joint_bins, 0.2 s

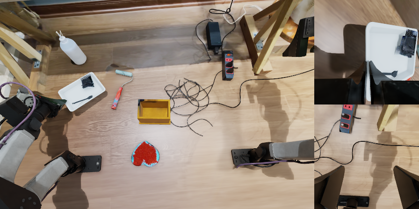R joints -10 93 115 -79 -6 -14, 339 -448 306, 56 2 -83, 9 -99 4, 86. L joints 30 65 26 -2 20 -30, 285 478 73, 78 5 -62, 50 -65 57, 4. Camera 44 31 708, 31 0 -95, -4 -100 -2

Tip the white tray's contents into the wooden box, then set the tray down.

128 128 128 128 128 128 255 117 121 140 102 132 129 0
